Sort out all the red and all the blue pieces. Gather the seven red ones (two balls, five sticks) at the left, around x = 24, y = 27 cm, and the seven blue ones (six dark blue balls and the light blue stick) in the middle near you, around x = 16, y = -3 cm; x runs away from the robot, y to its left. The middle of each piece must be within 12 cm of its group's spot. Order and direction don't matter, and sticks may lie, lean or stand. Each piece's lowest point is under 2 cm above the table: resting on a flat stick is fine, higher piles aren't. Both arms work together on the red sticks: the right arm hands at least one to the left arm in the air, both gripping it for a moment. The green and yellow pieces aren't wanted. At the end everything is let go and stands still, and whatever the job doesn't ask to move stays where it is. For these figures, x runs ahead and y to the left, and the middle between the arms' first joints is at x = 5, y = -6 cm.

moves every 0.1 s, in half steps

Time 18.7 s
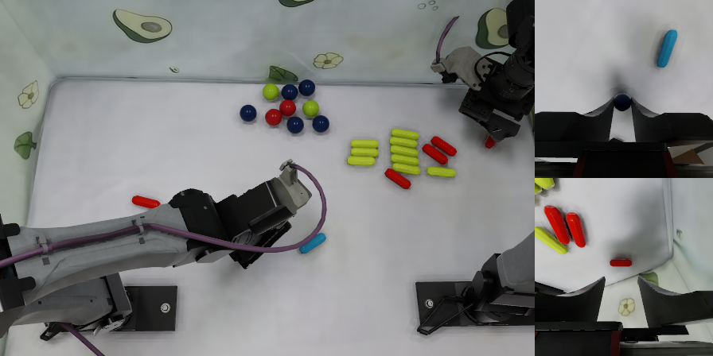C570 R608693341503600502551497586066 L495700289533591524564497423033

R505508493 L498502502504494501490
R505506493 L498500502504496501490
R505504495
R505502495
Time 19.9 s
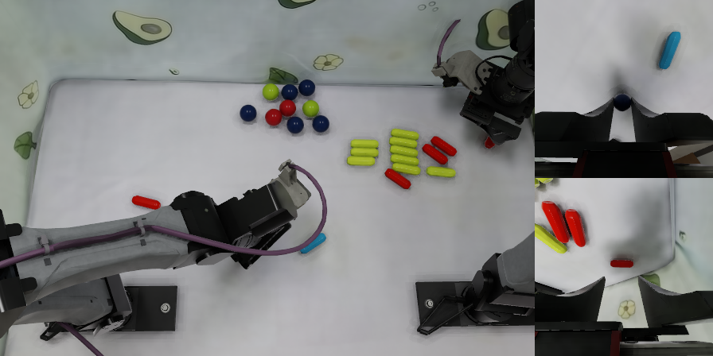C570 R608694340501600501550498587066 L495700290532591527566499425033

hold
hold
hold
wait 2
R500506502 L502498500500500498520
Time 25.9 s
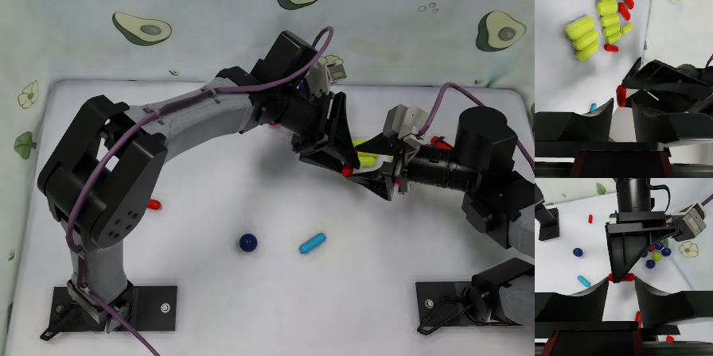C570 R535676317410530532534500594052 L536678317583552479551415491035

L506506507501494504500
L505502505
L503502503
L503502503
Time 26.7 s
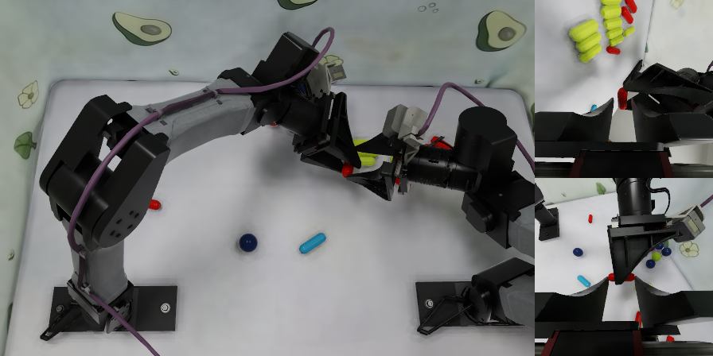C570 R535676317410531532534501594052 L537679317582553481553415492026

L500498500500500500465
L500498500500500500483
L500498500500500500483
L500498500500500500483
hold
R500498500502500500521
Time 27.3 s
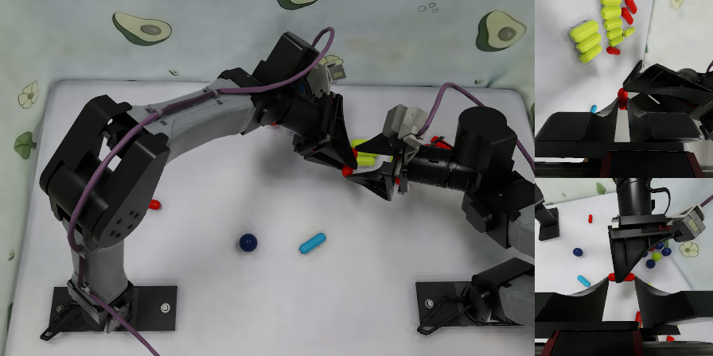C570 R535676317410531532534501594052 L537679318582553481553415492017

R502498500500500500521
R502498500500500500519
hold
R507500496 L491470496503502493490
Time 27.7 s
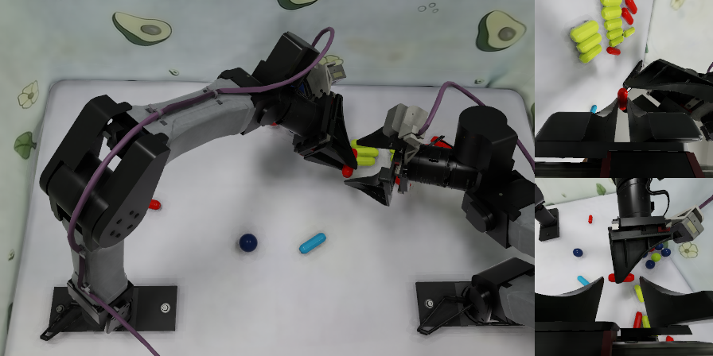C570 R535676317410531532533500594072 L537679318582553481553416492017

R513500495 L480440494504504489490
R521490491 L461434499505504493490
R529484491 L445430502508504492490
R534470494507498503500 L416456517515498505490
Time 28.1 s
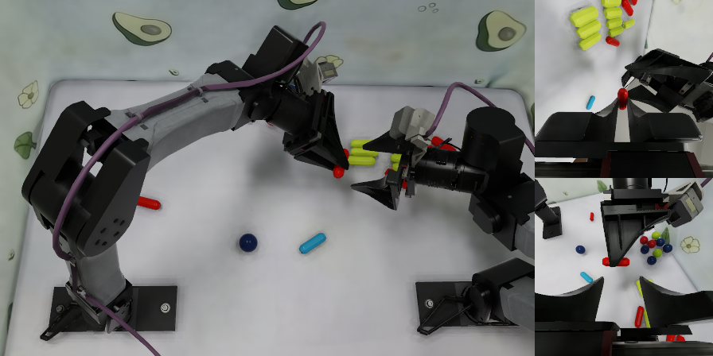C570 R538675315411532531534502594072 L531674316581555480555417495017

R533460499511498504500 L394482520521496520490
R526466506513500501500 L363502519528496535490
R519480510510504498500 L341516522534496543490
R496496528500514490500 L325524525540496548490
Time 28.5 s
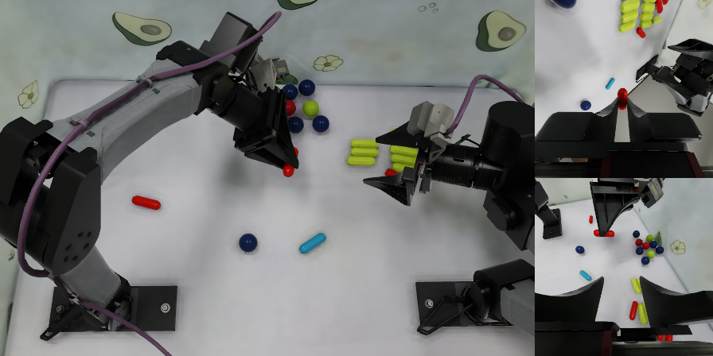C570 R541670317411530533534498594072 L509674316568572485572431496017

R479502542494522483500 L317530527541498552490
R463516574483540471500 L313536524537502557490
R461536599473558463500 L308540523536502560490
R464552621466572457477 L306542521534504562490
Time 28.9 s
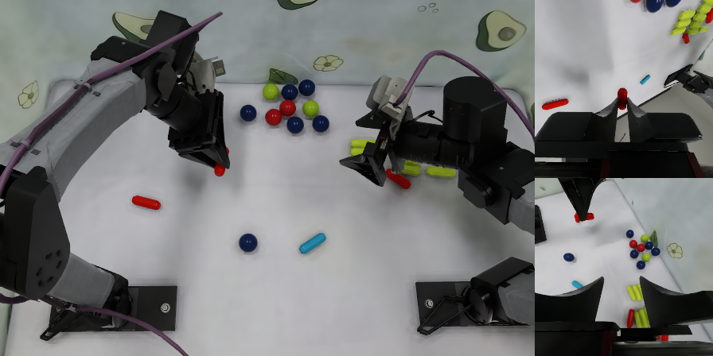C570 R532672326420546539544500590067 L480679319546589498589454492017

R472560629463582455477 L303540518533506564490
R477552626468580458486 L305542517531506565490
R482548613471574463500 L307542517529506565490
R493540586480560476500 L343562513519508555490
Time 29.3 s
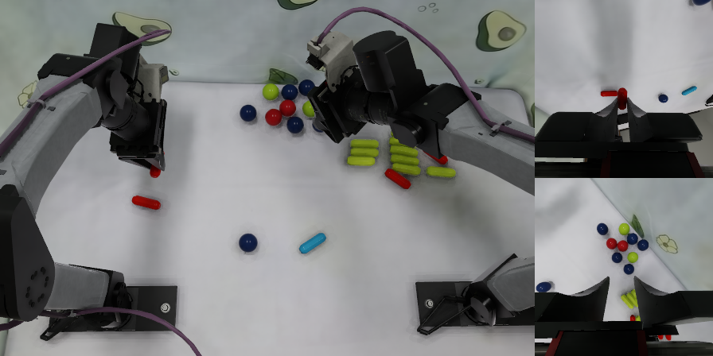C570 R524680344448570549570502572049 L452687321518598512598484489017

R500532562486546485500 L378578505510510545490
R512544528492532490500 L425582496501510531490
R516560507492520492500 L453582492496506519490
R516558496494512493500 L474560492494504512490
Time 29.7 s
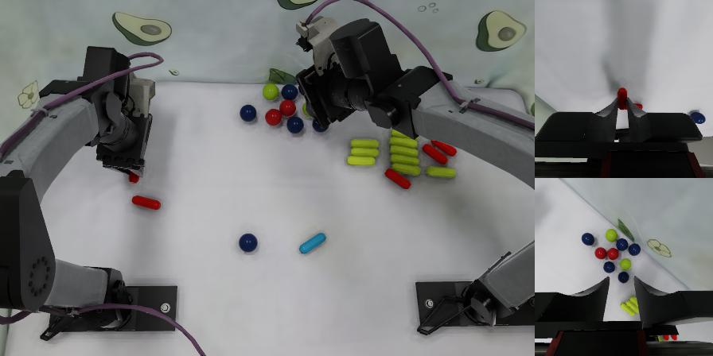C570 R523684350457573553578502562049 L442700322505599515599497485017

R518558488492510492500 L479538490495502507490
R519550485492508492500 L485518495
R517540486492508492500 L485510499
R518536488494506493500 L487508497
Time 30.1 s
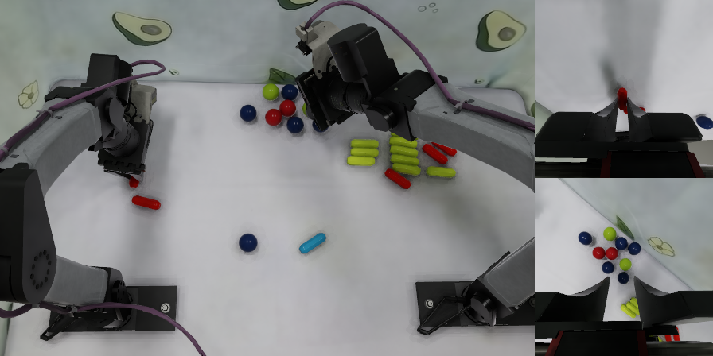C570 R523686350458574553579502561049 L441702322504599514599498485017

R518536488494506493500 L487508499
R518536488494506491500 L487508499
R514530489494506493500 L487508499
R509518494497504497500 L489506496
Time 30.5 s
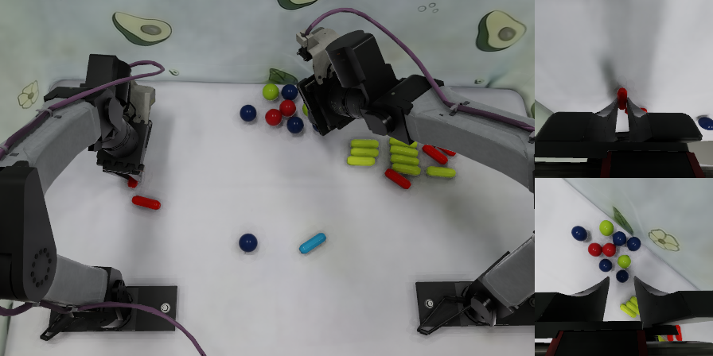C570 R525690349461576552580501559049 L440703321503599514599499485017

R505508497 L493504497
hold
hold
hold
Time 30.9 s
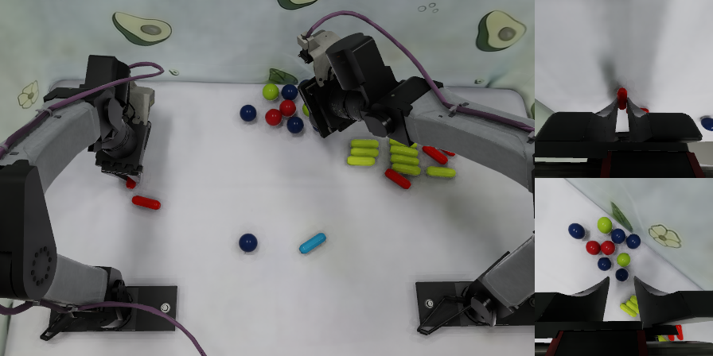C570 R526691348462576552581501559049 L440703321503599514599500484017

hold
R500508500 L500500500500500500520
R500516500 L500498500500500500520
R502542498 L500498502500500500517
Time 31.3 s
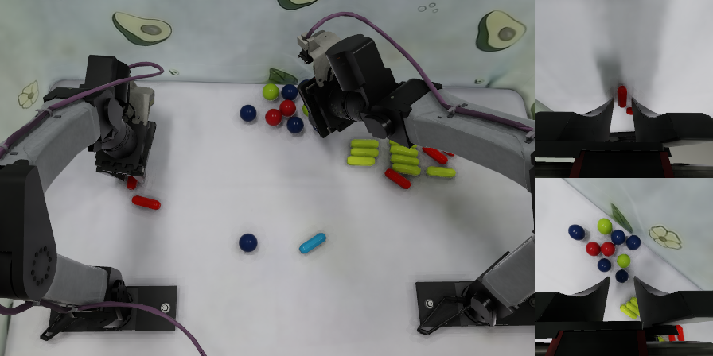C570 R525692349461575553581501559049 L440703321503599514599500484035

R502562498
R503560495 L500488508
R505546493495498497500 L502478516504500499500
R502520498498498498460 L502466518
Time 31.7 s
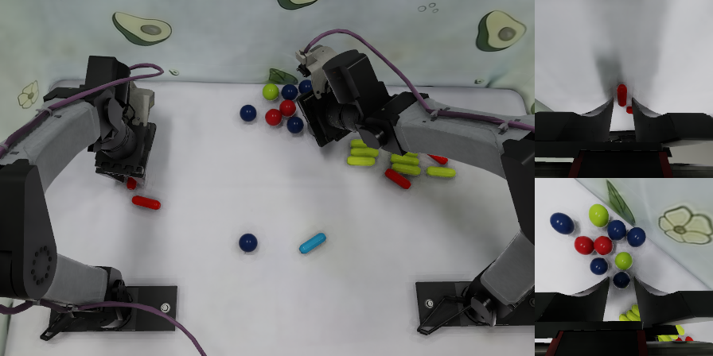C570 R526701348462576552581501559041 L440703320502599512599499485035

R500504500500500500460 L501456522508500498500
R500500500500500500468 L501448522508500498500
R500500500500500500467 L502442520510500500500
R500500500500498500467 L503436524512500499500
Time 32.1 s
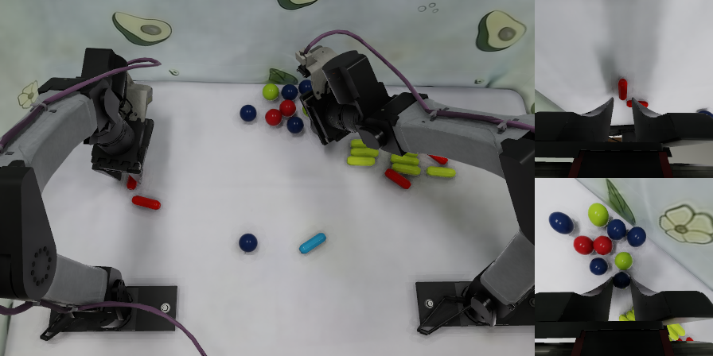C570 R526701348462576552581501559033 L439699320502600509599499485035

L503432524514500499500
R501482494503500503490 L505436523514502499500
R502462489508500506490 L507440521514502499500
R499442494508500506490 L523448530518508498500
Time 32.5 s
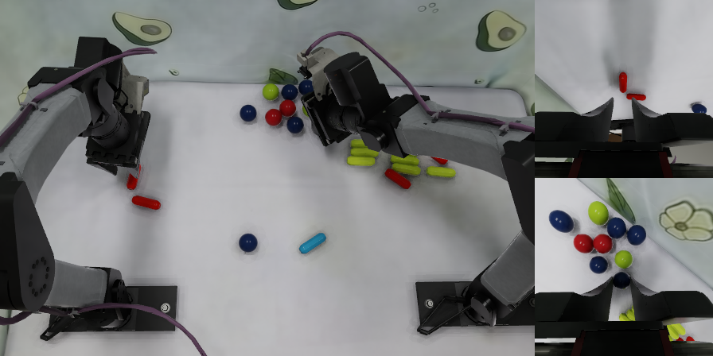C570 R526701347462576552581501559033 L439693321502599511599499485035

R492420502510498508490 L540452540522514497500
R486392503510500508490 L573454551528526496500
R482366500512500510490 L600454560531536493500
R475382463510500510490 L621452565535546490511
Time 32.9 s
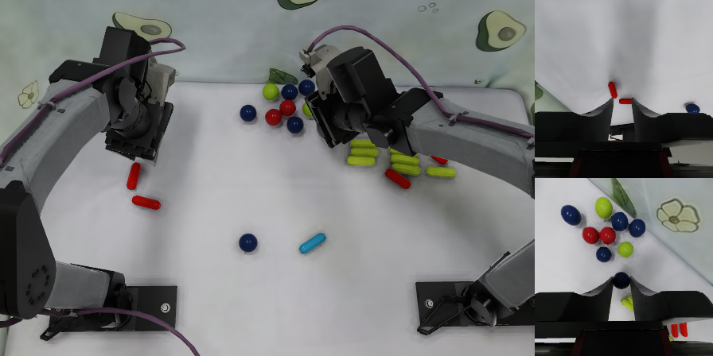C570 R527693343463578550581501559033 L450689327506598520595501469038

R473412424508500508490 L632454567534548488511
R466446378503502505490 L638460565532552487507
R470474347498504500490 L639468563528554486500
R470482339496508501490 L638472557525556484500
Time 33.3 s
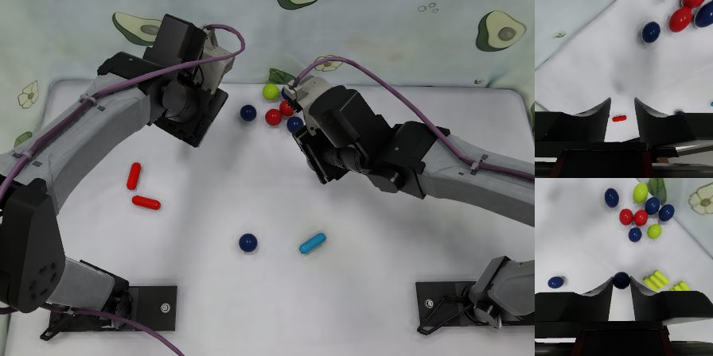C570 R521687320461580546577500564033 L471686337518593533583503445047

R471480343497512505490 L642472558524558480500
R462480351499516506490 L646472555524560478500
R454484352499518506490 L647474553523562476500
R458494370500520508490 L637476545519558477500
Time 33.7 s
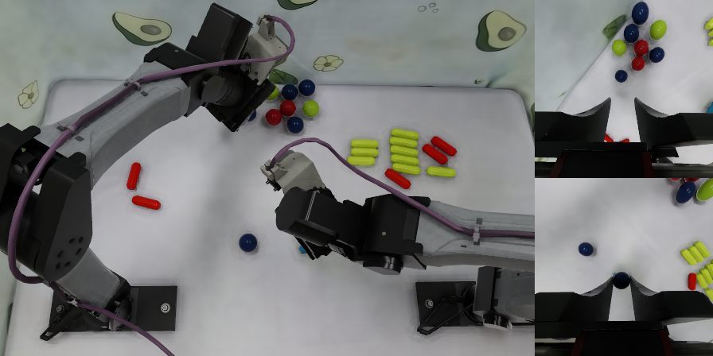C570 R515688290464583542575499566033 L491686347536586536565505424047

R456500389500522510490 L630478540518556478500
R471526437502522510490 L603480528512546481500
R485552469502520508490 L582482518511536483500
R497554497504516507490 L552504503504524489500
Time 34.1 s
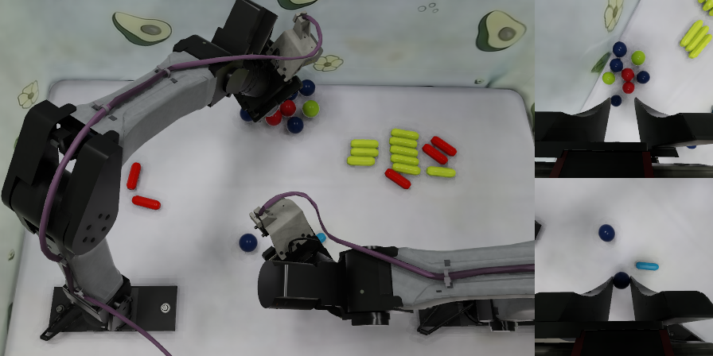C570 R511695278464582544579502562033 L503687352548582533550505413047

R511554504504512499490 L533524493500516492500
R507528505504506499490 L524524488497512495500
R501508506 L516524482495510497500
R499498506 L517516484495508497500
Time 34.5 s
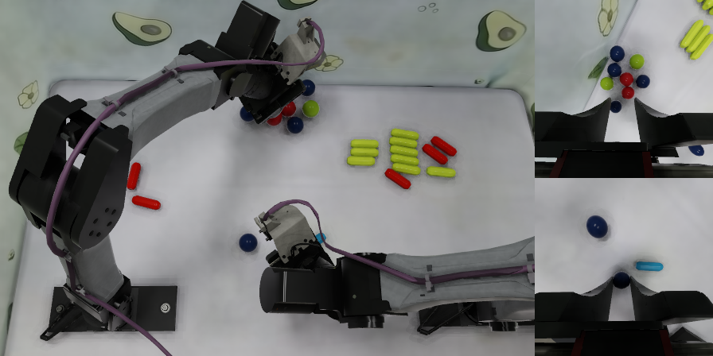C570 R512701277466583545580501560033 L505690352550581532547506412047

R499496506 L517508486497508497500
R501496506 L517504486497508497500
R501496506 L515504486495508497500
R501496504 L515504486495506497500
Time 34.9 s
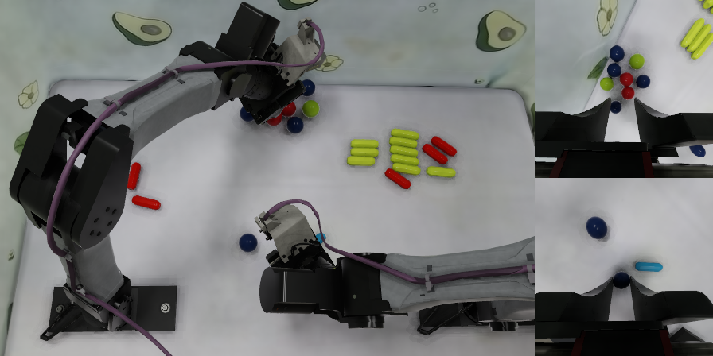C570 R512701278466582546580500559033 L505690352550581532547506412047

R498496502 L517504486495506497500
L513502487497506497500
L510498492
L503498497
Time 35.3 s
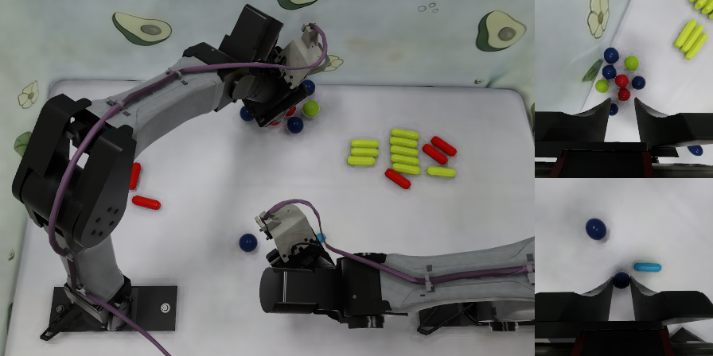C570 R512701278466582546581500559033 L507691351552580529544504410047

L502500498
hold
hold
R498496500498500502520 L500508500
R498494498498500502520 L500516500
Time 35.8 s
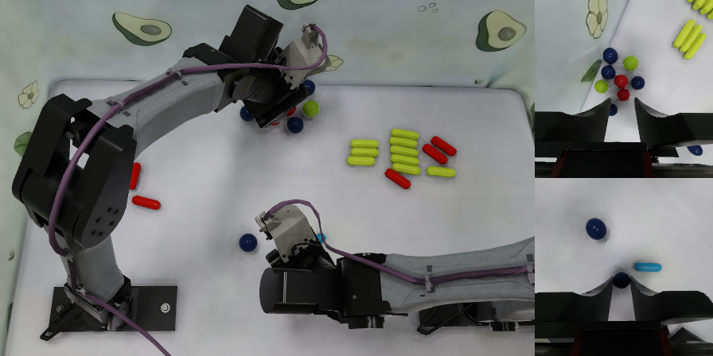C570 R512701278466582546581500559043 L507691351552580529544504410047

R498494498498500502518 L500540500
R498494500 L500562500
R492480500499500504500 L497562497
R485468499500500508500 L497550495
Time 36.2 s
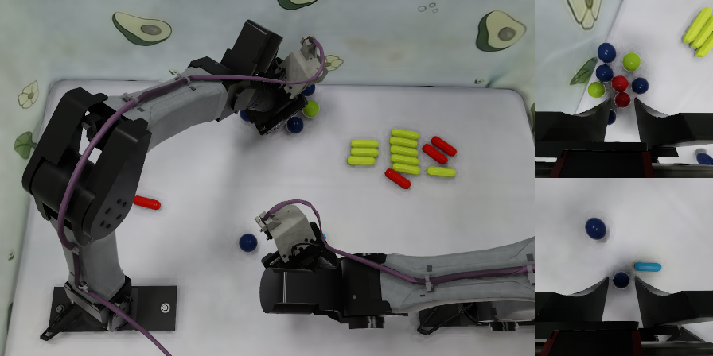C570 R513701278467582546581499559052 L507700350552580529544503410047

R480454500499500513500 L500522498498500502460
R471440500500500516500 L500506502500500500460
R475438499499500515500 L500502502502500500468
R480444500498500511500 L500502502500498500467
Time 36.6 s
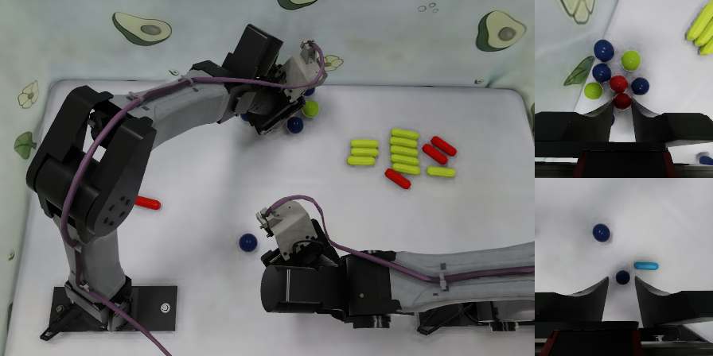C570 R512695278464581546581502559052 L507701350552580528544503410033

R485448499500500508500 L498502502500500500467
R485450499500500508500 L498500502
R485448499500500508500 L498476502505500497490
R484448500500500508500 L498454502509498494490
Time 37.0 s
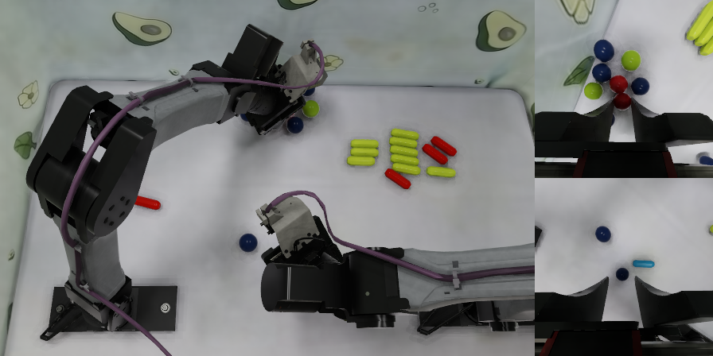C570 R512691278465581546581501559052 L507701350552580528544503410033

R484450500500500508500 L502432508511498493490
R485452499500500510500 L505412513512498491490
R486456509498502509500 L497384513515494493490
R488460521498504509500 L489358517515488495490
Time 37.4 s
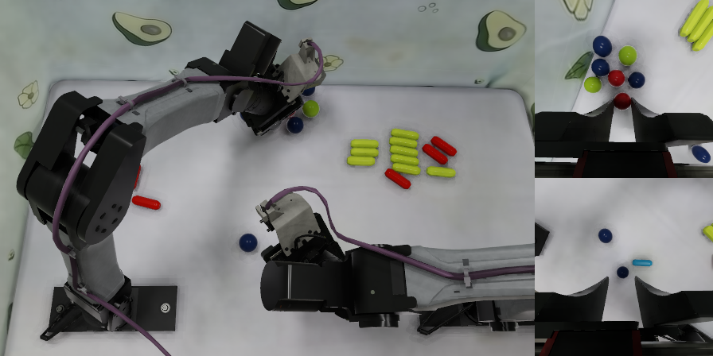C570 R512687278465581547581502559052 L505696347551582527544502410033

R487474550497510505500 L451378503514472497490
R491488578496516501500 L414410491510456498490
R492486608498522500496 L366450469500438502490
R489488625498526500500 L329480459492422508490
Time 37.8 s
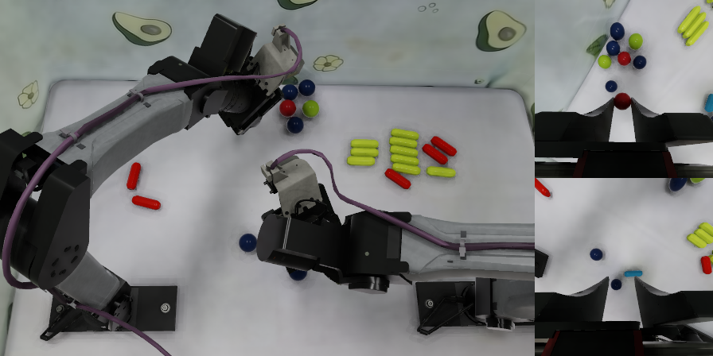C570 R512685292470581550588503547050 L492686343544582536559503419033

R490486636498528500500 L316488457492414508490
R490486638498528502500 L316484457495412505490
R494490637498528500500 L316484457495412505490
R498494636498528498500 L318488455495412505490
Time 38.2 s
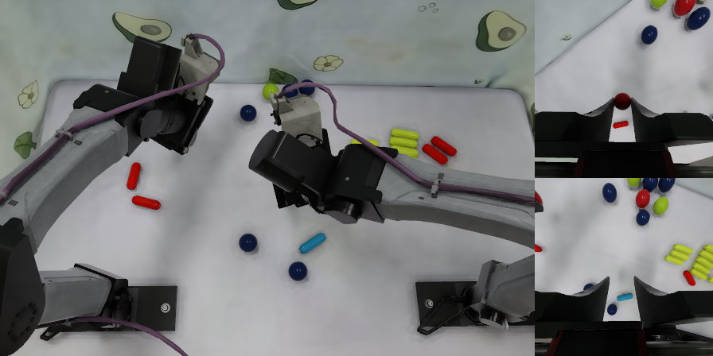C570 R512683316481581556596503528049 L462687334523587543587501451033

R498498638500528498500 L319494453495414503490
R503500639500530500500 L320498448493414504490
R505502630502530498500 L341504452494426501490
R507502621502528498500 L363510457496436501490
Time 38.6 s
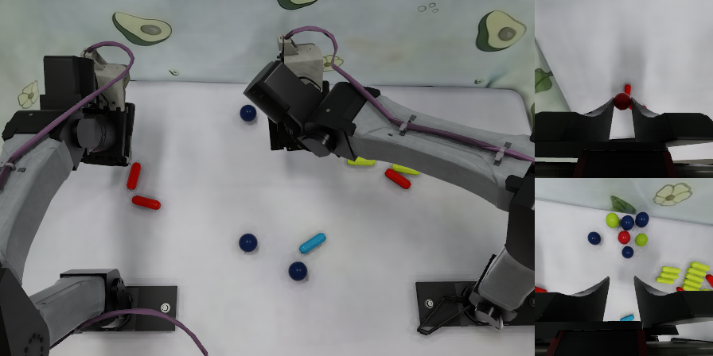C570 R513683337492581558599503510049 L434688326503590543600500493033

R504504591502522500500 L409536469498458500490
R503508567502516500500 L445558482498474500490
R506528536500510498500 L474558492498488500490
R508548517497506497500 L486554491496492501490
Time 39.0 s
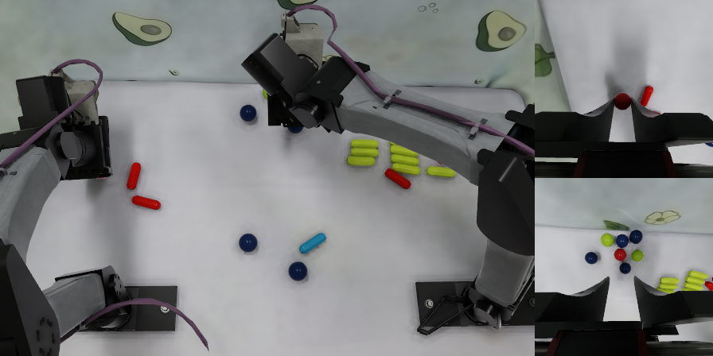C570 R513685346496580560600503503049 L426698324497591542600500507033

R508546510497504497500 L490530494
R515546505497504495500 L491512496
R515536505497504495500 L492500500
R515528505497504495500 L492498500
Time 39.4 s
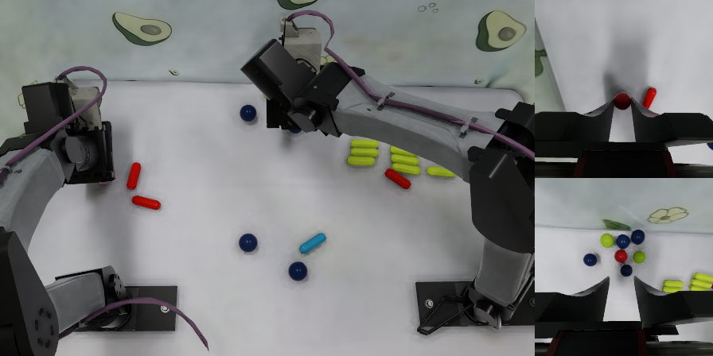C570 R512688347496580560600503502049 L426701323497591541600500507033

R513524505497504495500 L492498500
R513524505497504495500 L492498500
R513524505497502495500 L492498500
R512522506495502497500 L494498499
R511520504 L494498499
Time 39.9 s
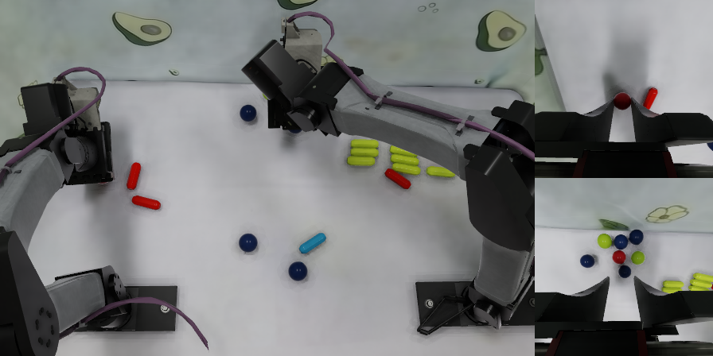C570 R514690347498581559600501501049 L425701323497591541600500508033

R507512503 L496496501
R502506500 L498496500
hold
hold
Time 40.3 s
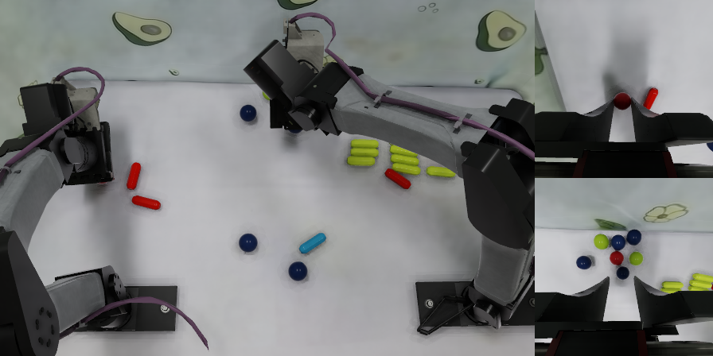C570 R514691348499581559600501500049 L425701323497591541600500509033

hold
hold
hold
hold
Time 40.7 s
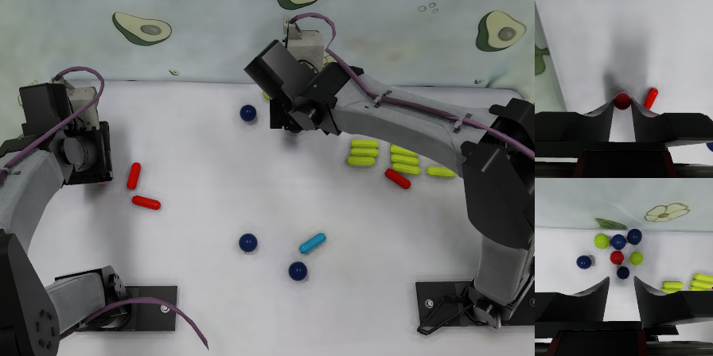C570 R514691347499581558600501501049 L425700323496591542600500509033

hold
hold
R500506500 L500500500500500498520
R502514502 L500498502500500500520
R504540501502500498500 L500498502500500500517
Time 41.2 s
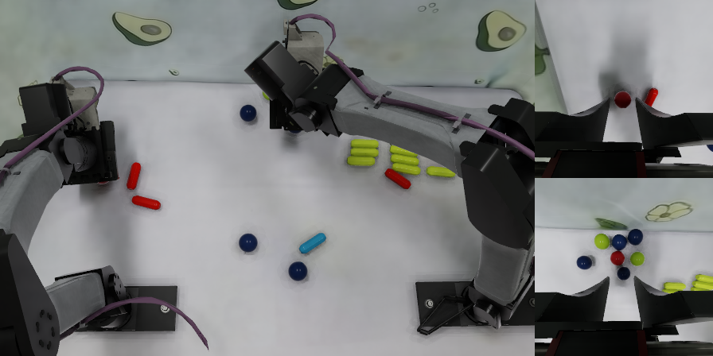C570 R514692348498581559600502501049 L425700323496591542600500509051

R507560503 L500496502
R510560498499500494500 L500470508502502500500
R509546496496500493500 L497442515504502499500
R506520501499500496460 L499414525509500502500
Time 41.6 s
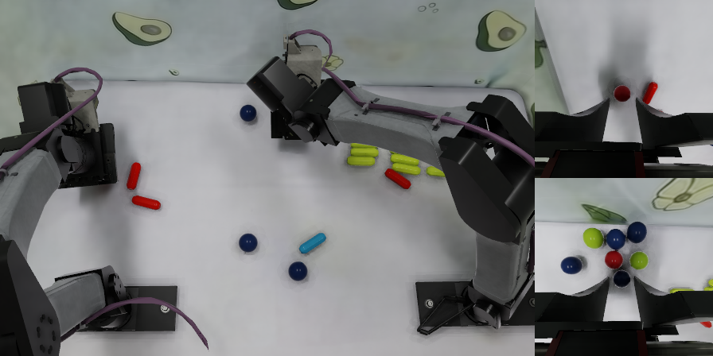C570 R515701347499582558600501501041 L425697321497592538600499509052

R501504504502500500460 L502398534515500505500
R502500502502500500468 L528420541518508506500
R502500502502502500468 L552446548520514506500
R502500502500502500468 L590464554519522504489
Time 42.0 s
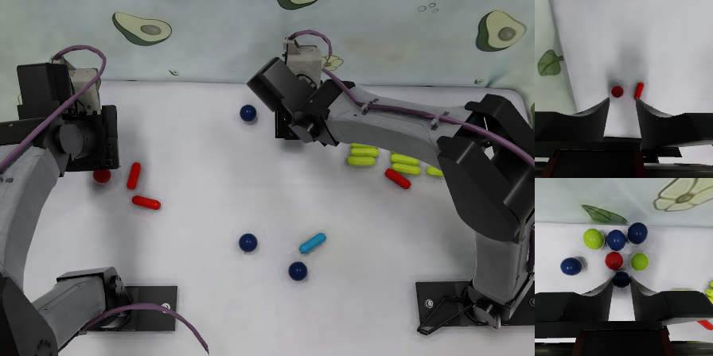C570 R515701348498581558600501501033 L431688325497589545600501503050

L610466559521526503489
R494446508505502505490 L625466562523528501494
R487392513511502512490 L627468564522528499500
R492364500513500513490 L629476561520528500500
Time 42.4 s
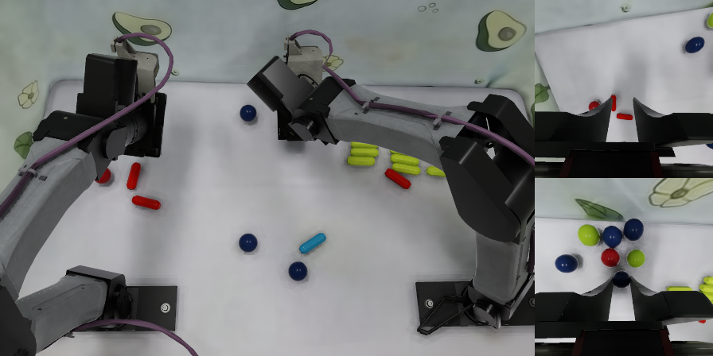C570 R517699346501583556600498501033 L452684334507583556599503483041

R488340494517500519490 L630480559520528500500
R504372444514496515490 L630480559520530500500
R517422396508492510490 L630480559520532500500
R521464348503488503490 L634482558520534498500
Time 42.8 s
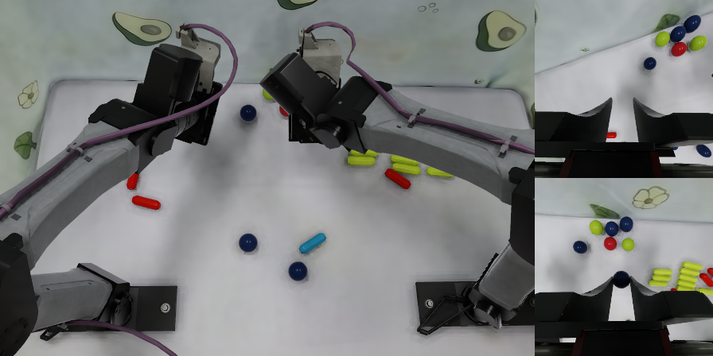C570 R520685335496581558600501505033 L474683342520576562594504466041

R511484331500488502490 L639486555520536496500
R486480339504490507490 L641488552518540496500
R472474347505494511490 L642492550518542496500
R439478356505496511490 L640494548518542496500
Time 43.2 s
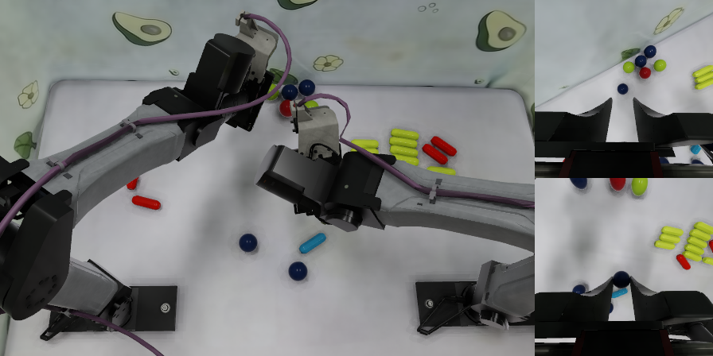C570 R519687306493583555599497517033 L495682350534568565586505450041

R415486361505498511490 L637496545518542496500
R394490374505500513490 L615498536514538497500
R379494384506500517490 L596498527512532497500
R397512417504504518490 L560518513506524501500
